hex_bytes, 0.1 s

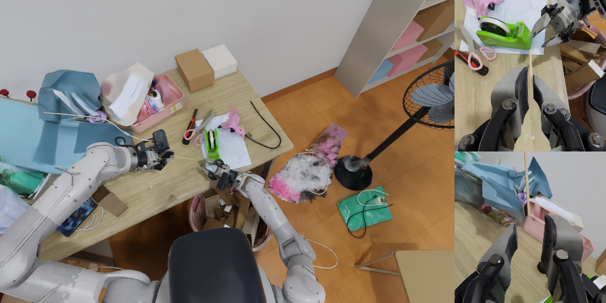R -99 955 445, -88 -38 29, 45 -47 76, 24. L -201 824 411, 71 60 37, 36 13 -92, 3. Camera 1874, 0 89 47, 100 0 0

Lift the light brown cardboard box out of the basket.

7DC8017627BA73085FC057EC7F27968147CE7D0FFF
